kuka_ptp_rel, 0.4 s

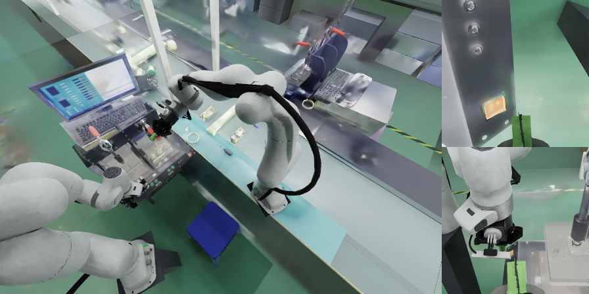R joints 21 15 6 -117 78 105 -128, 419 85 287, -37 88 -29, 92 39 -1, 0. L joints -39 -2 30 -173 37 162 26, 256 342 2, -7 18 -98, -94 -34 0, 0. Camera -204 11 1035, 47 -24 -85, -45 -89 0

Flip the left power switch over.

R: GRIP(0.2)
L: PTP_REL {A1 -0.03, A2 1.50, A3 0.05, A4 0.24, A5 0.08, A6 1.26, A7 -0.18}
L: GRIP(0.2)
